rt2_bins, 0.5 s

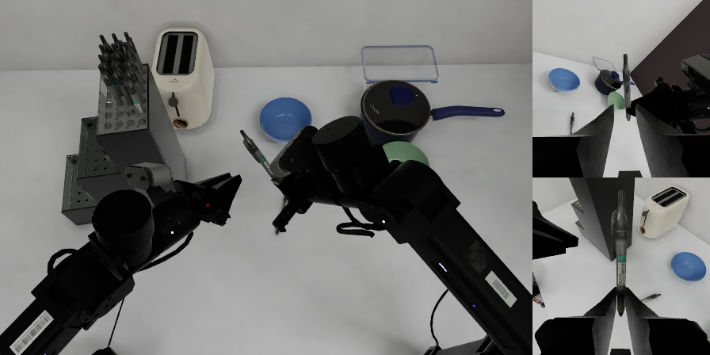R 290 -15 306, 40 61 -68, 80 -60 -6, 10. L 271 60 344, 68 -69 -23, -43 -64 64, 25. Camera 0 0 902, 44 1 -90, 0 -100 -1

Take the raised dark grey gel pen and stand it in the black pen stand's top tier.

0 128 128 128 128 128 129 255 130 118 122 120 136 129 180
